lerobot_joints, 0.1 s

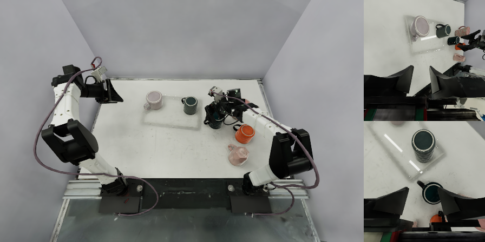R joints 14 90 59 -16 -23 -21, 374 -155 131, 52 53 -67, 71 -70 -1, 84. L joints 21 102 99 -65 46 17, 381 332 242, 50 -58 -65, -24 -81 53, 46. Camera -112 12 858, 51 0 -86, 0 -100 0
{"right_j1.pos": 13.5, "right_j2.pos": 89.8, "right_j3.pos": 58.8, "right_j4.pos": -16.0, "right_j5.pos": -23.0, "right_j6.pos": -21.4, "right_grip.pos": 99, "left_j1.pos": 21.0, "left_j2.pos": 102.3, "left_j3.pos": 99.0, "left_j4.pos": -65.4, "left_j5.pos": 46.1, "left_j6.pos": 16.8, "left_grip.pos": 54}

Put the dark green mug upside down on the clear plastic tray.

{"right_j1.pos": 10.0, "right_j2.pos": 88.8, "right_j3.pos": 61.5, "right_j4.pos": -26.4, "right_j5.pos": -22.7, "right_j6.pos": -26.2, "right_grip.pos": 100, "left_j1.pos": 21.0, "left_j2.pos": 102.3, "left_j3.pos": 99.0, "left_j4.pos": -65.4, "left_j5.pos": 46.1, "left_j6.pos": 16.8, "left_grip.pos": 55}
